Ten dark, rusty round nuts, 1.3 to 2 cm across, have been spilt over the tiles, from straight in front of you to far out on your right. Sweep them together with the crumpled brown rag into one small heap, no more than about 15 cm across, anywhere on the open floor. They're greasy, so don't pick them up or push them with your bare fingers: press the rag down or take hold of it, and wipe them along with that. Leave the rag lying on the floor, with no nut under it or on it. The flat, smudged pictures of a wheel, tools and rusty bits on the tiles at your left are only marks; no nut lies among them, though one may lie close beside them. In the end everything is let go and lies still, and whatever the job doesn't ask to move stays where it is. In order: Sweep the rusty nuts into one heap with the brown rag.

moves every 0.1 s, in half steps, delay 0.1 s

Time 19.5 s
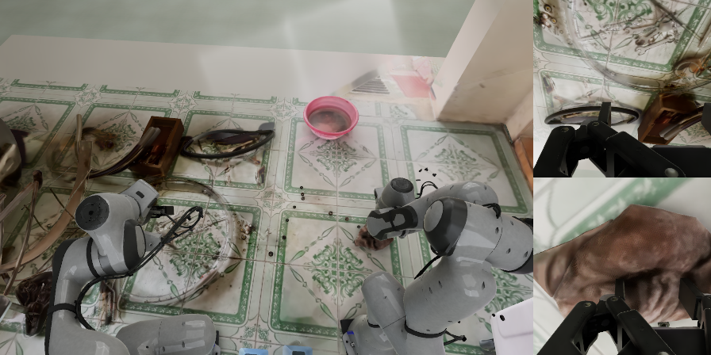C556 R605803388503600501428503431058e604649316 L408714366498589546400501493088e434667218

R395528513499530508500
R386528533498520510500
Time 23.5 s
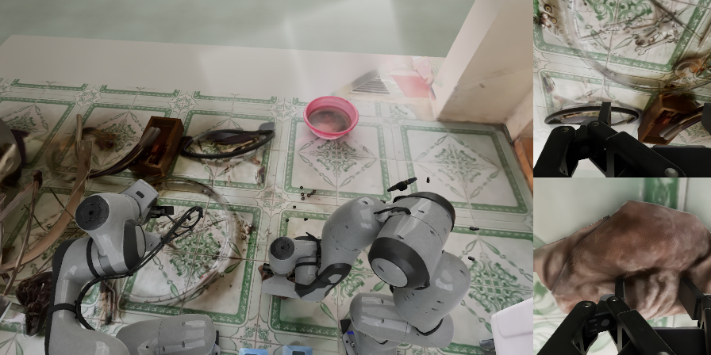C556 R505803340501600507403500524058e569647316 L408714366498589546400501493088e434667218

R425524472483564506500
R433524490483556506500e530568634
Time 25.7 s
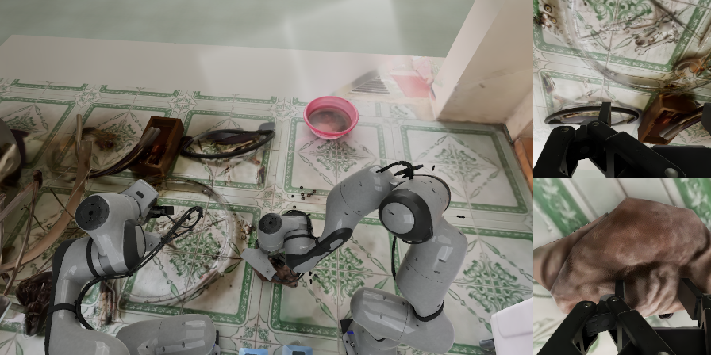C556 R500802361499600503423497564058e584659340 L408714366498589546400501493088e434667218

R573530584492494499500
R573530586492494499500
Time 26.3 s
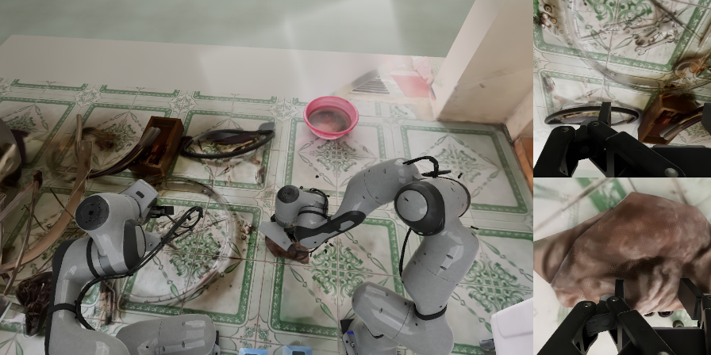C556 R515802386500600503423498564058e596663343 L408714366498589546400501493088e434667218

R561532589491494501500
R561532589491496501500
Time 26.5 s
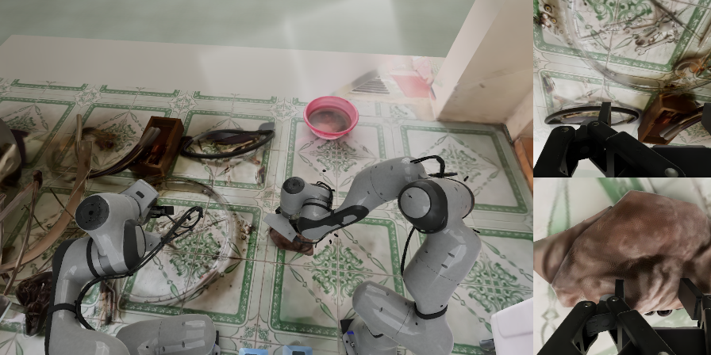C556 R520802395500600503423498564058e599665344 L408714366498589546400501493088e434667218

R559532590491496501500
R556532586490496503500
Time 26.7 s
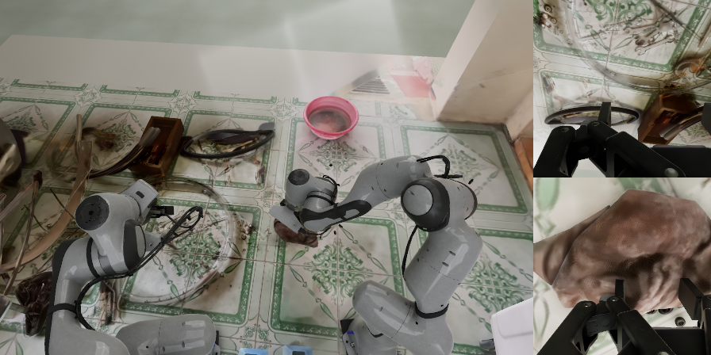C556 R526802405501600504423498564058e602668346 L408714366498589546400501493088e434667218

R553532583490496503500
R543534569490496503500e514544531
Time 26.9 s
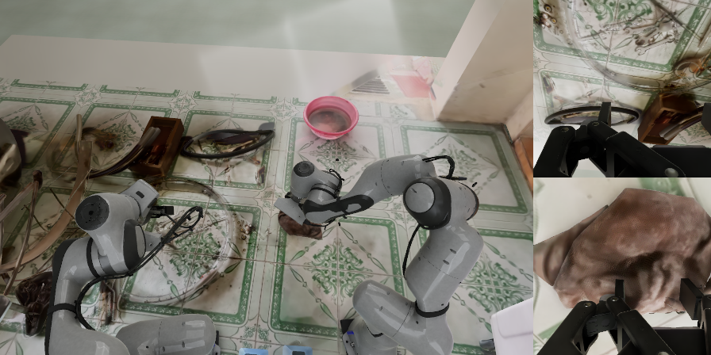C556 R530802411501600503423498564058e604670347 L408714366498589546400501493088e434667218

R535534555490496503500e508540531
R518534528491496501500
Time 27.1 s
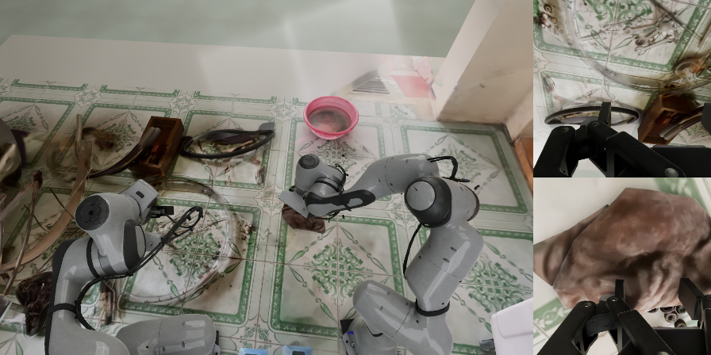C556 R533802417500600503423498564058e605672348 L408714366498589546400501493088e434667218

R504534506494496500500
R481534470494494500500
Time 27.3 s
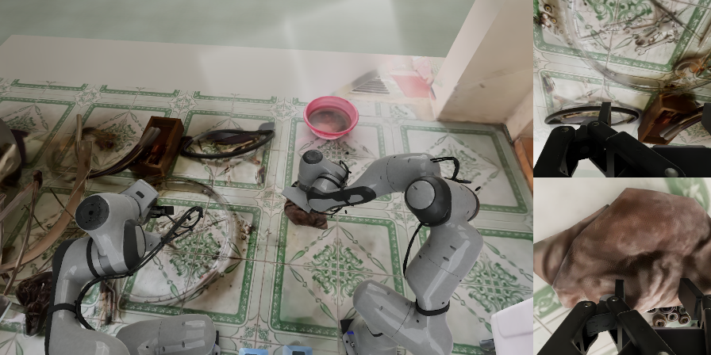C556 R535802420500600503423498564058e606673349 L408714366498589546400501493088e434667218

R466532443494494500500
R450532420494494500500
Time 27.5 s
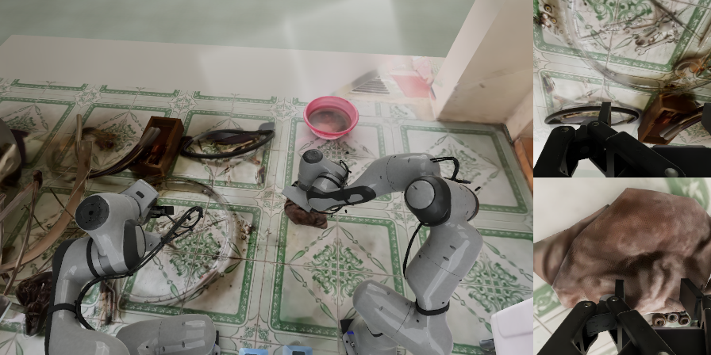C556 R534802419500600502423498564058e605673349 L408714366498589546400501493088e434667218

R442532398494496500500
R444532396494498500500
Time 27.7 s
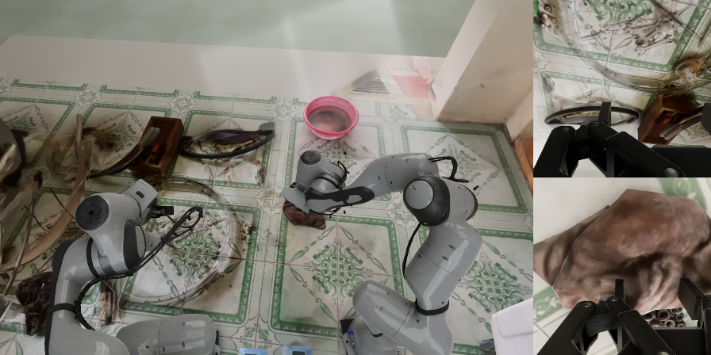C556 R530802415500600502422499563058e604672349 L408714366498589546400501493088e434667218

R453532402
R470530425
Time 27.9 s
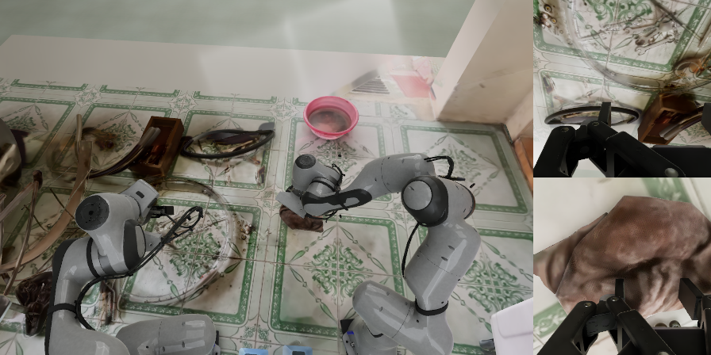C556 R527803411501600501422500563058e603671349 L408714366498589546400501493088e434667218

R484528445
R492528457
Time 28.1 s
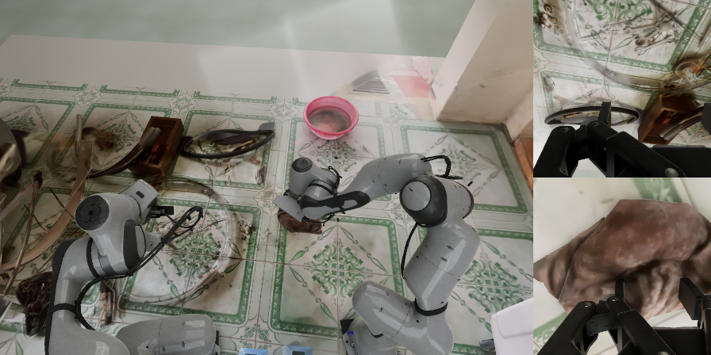C556 R526803409501600501422500563058e602671348 L408714366498589546400501493088e434667218

R493528461
R492528463
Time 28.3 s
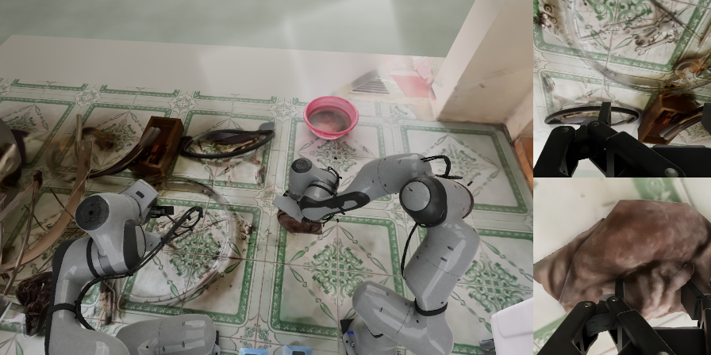C556 R526803409501600501422500563058e602670348 L408714366498589546400501493088e434667218

R494528464
R494528464
R494528464
R494504464497500503531
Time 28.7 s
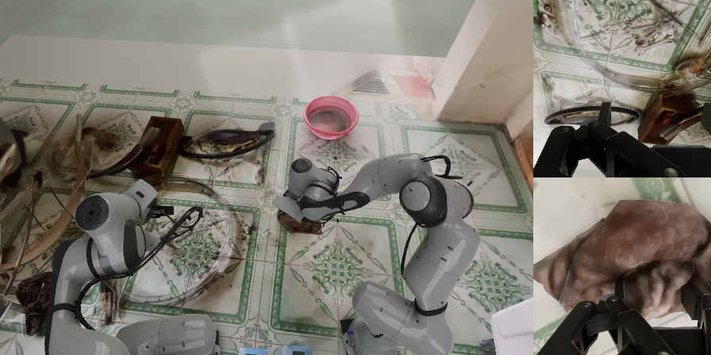C556 R526803408501600501422500563058e602670348 L408714366498589546400501493088e434667218

R493482466497500503531
R495438466497500503527
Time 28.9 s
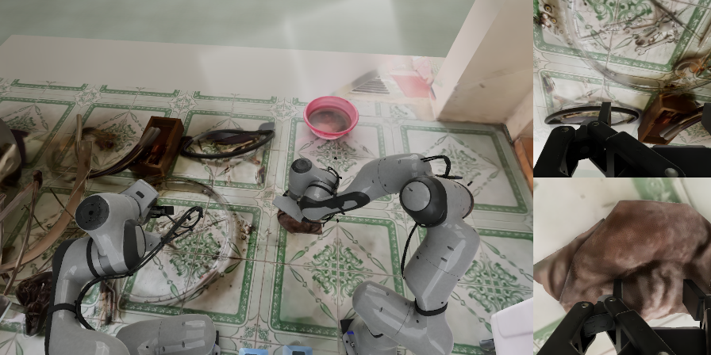C556 R525801408499600500423500563075e603670347 L408714366498589546400501493088e434667218

R500398470499498502518
R511364470501496498509
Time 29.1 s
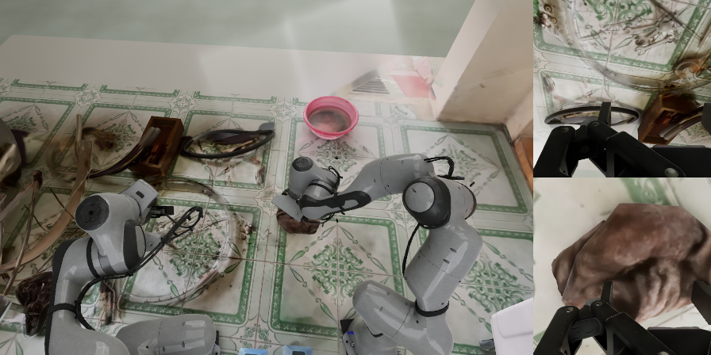C556 R523796407497600499423498564088e604668345 L408714366498589546400501493088e434667218

R519350466500496494500e479398382
R527350456501496492500e472398368
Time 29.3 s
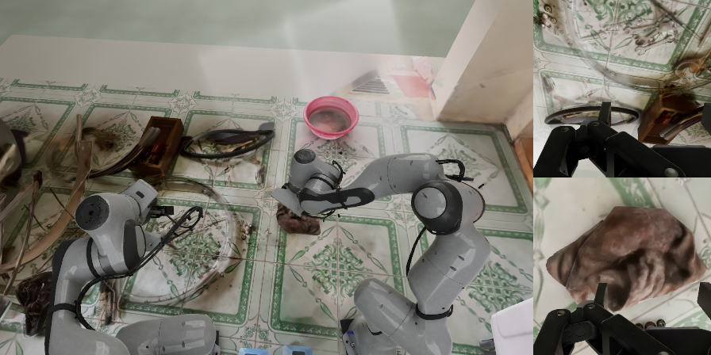C556 R523780407495600500423496564088e605661336 L408714366498589546400501493088e434667218

R529356449500496489500
R535370440500496489500
